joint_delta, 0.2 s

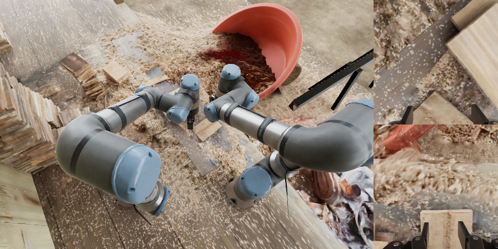R joints -57 -85 -130 -56 92 84, 390 -162 74, -3 3 -100, -77 -63 0, 41. L joints -112 -89 -126 -54 86 -107, 333 -25 78, -1 -7 -100, 100 -10 0, 78. Camera -181 16 984, 48 -2 -88, 1 -100 2

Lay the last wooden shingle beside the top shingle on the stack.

R498509494497500496500 L491501499502497491501
